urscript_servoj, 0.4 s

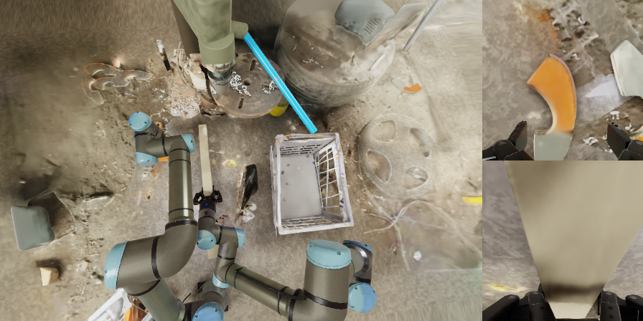R joints -17 -132 -93 -29 47 67, 512 281 56, 70 0 -71, 0 100 0, 49. L joints 93 -44 64 -111 -91 53, 763 481 65, 0 0 -100, 75 66 0, 88. Camera 425 181 1113, 20 -8 -98, -11 -99 6
servoj([-0.2958, -2.3034, -1.6274, -0.5080, 0.8285, 1.1728]) # right
rq_move(111) # right
servoj([1.6304, -0.7653, 1.1220, -1.9319, -1.5850, 0.9181]) # left
rq_move(0) # left

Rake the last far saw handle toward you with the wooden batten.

servoj([-0.3339, -2.2035, -1.6366, -0.5998, 0.8330, 1.1981]) # right
rq_move(228) # right
